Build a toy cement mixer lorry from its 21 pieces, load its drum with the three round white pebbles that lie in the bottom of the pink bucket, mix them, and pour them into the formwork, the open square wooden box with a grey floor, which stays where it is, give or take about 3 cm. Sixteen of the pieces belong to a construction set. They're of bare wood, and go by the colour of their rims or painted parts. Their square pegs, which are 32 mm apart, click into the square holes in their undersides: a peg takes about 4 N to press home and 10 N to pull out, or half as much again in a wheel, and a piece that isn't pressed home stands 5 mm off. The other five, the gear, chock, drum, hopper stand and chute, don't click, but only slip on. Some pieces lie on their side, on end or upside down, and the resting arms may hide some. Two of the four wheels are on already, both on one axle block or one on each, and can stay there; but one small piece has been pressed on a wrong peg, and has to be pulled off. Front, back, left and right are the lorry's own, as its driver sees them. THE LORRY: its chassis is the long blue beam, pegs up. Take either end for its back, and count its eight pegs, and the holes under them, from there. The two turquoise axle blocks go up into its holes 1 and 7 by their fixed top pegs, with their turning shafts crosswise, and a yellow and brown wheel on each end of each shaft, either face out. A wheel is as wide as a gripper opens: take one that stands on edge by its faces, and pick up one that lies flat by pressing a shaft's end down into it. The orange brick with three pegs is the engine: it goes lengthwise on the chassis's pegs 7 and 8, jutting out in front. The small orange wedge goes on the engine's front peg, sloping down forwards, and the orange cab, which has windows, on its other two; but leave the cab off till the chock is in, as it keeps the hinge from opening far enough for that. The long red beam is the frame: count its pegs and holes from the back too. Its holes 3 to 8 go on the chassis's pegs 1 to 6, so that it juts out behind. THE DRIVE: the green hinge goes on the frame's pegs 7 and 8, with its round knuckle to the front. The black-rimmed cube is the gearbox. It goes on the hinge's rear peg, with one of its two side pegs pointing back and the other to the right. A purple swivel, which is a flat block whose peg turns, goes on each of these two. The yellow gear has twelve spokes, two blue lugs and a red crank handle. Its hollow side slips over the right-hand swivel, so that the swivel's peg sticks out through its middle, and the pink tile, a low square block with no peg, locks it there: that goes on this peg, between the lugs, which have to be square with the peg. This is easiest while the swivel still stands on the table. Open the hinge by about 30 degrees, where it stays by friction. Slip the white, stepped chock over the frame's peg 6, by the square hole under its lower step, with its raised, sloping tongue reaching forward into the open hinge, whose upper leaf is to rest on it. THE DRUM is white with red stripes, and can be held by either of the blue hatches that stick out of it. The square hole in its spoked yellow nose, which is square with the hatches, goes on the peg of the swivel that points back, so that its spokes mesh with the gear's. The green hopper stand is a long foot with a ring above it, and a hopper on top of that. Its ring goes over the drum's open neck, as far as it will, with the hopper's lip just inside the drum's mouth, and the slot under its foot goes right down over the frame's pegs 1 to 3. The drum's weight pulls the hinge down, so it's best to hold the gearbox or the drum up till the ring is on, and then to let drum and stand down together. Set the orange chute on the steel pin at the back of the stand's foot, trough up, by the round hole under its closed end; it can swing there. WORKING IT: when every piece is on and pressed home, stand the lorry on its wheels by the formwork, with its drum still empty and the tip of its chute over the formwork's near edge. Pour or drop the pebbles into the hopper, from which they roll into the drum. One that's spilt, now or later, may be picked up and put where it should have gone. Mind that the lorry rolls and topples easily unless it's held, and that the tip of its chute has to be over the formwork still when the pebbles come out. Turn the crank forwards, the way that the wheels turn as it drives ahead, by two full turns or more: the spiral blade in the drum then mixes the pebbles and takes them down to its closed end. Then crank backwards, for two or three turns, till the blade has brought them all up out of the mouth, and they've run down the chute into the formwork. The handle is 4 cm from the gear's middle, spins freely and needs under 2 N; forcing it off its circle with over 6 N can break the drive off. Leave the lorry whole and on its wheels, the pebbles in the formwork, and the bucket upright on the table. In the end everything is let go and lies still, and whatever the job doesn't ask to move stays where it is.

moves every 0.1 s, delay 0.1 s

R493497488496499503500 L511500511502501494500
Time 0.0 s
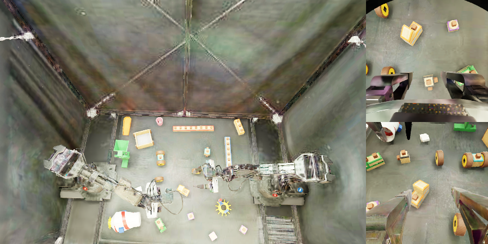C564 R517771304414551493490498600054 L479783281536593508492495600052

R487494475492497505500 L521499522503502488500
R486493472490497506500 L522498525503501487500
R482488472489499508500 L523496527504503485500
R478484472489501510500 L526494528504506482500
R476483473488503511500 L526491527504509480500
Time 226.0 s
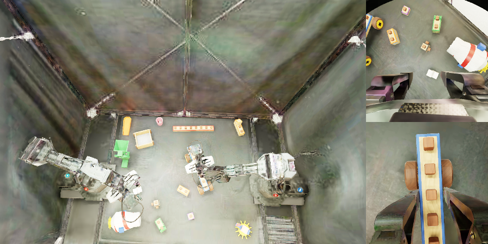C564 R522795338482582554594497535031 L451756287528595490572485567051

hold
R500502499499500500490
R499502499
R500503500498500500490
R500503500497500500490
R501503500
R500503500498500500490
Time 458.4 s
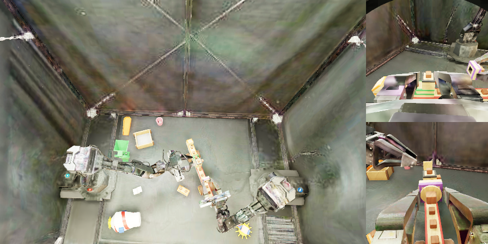C564 R534770306467502594594499533029 L520767327590527534465500594027

hold
hold
hold
hold
hold
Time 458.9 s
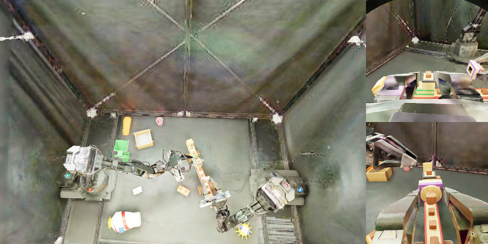C564 R534770306467501594594499533029 L520767327590527534465500594027

L506504501
L511507504
L510508503
L509511506
L510513506
L510513506
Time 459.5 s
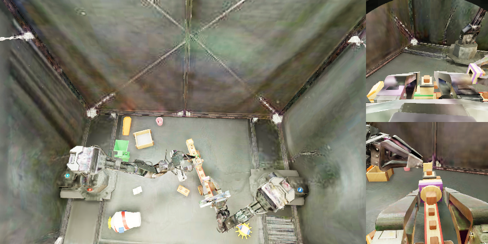C564 R534770306467500594594499533029 L524767328591526533466499594027

L506511505
L505510505
L506511505
L508511505
L507511506
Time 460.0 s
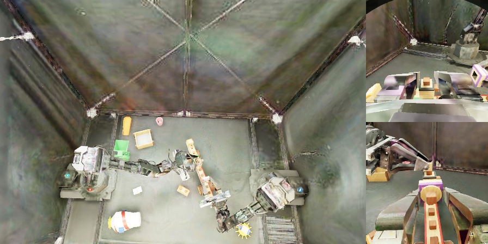C564 R534770306467500594594499533029 L527769329591526533466499594027

L506510505
L503509505
L501508503
L500508503
L501508503
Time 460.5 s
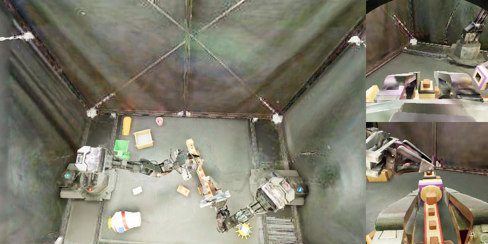C564 R534770306467500594594499533029 L529770329591526533466499594027

L500508503
L500508503
L500505502
L500503501
L499502501
L500500500
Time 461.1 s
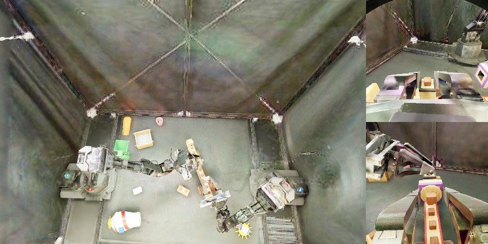C564 R534770306467500594594499533029 L529772330590527533466500594027

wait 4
L500502500
L499503501
L499503501
L499505501
L499505500
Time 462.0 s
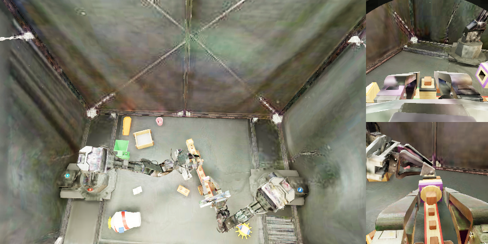C564 R534770306467500594594499533029 L529772330590527533465500594027

L498506500
L498506500
L498507500
L497507500
L497508499
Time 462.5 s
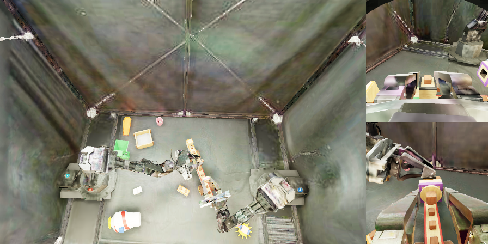C564 R534770306467500594594499533029 L529774330591526533465500594027

L497507500
L497505500
L497505500
L497505499
L497505500
L497504499
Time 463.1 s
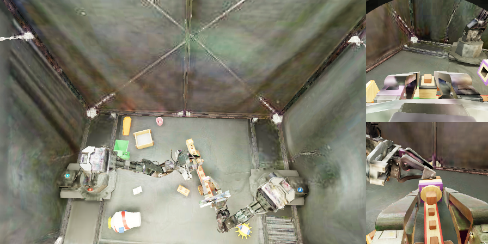C564 R534770306467500594594499533029 L529774330591526534465500594027

L497504500
L498502500
L500500500500500500500
L500500500
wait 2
L500498500
L500497500
L501496500500500500473
L501496500500500500473
L500498500500500500486
L500499498500501500489
